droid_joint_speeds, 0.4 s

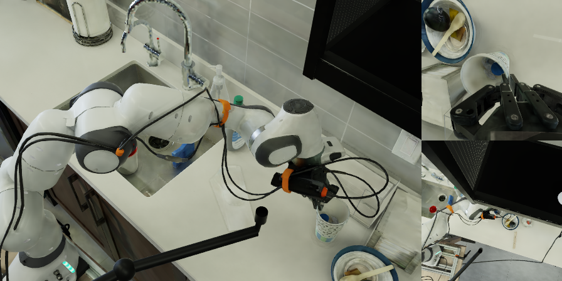R joints -37 33 -6 -87 -14 134 -38, 548 -539 143, 3 -34 -94, -10 93 -34, 7. Camera -153 -737 1203, 49 42 -76, 64 -77 0

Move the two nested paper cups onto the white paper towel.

[0.22, -0.42, -0.04, -0.62, -0.14, 0.15, 0.28, 0.92]
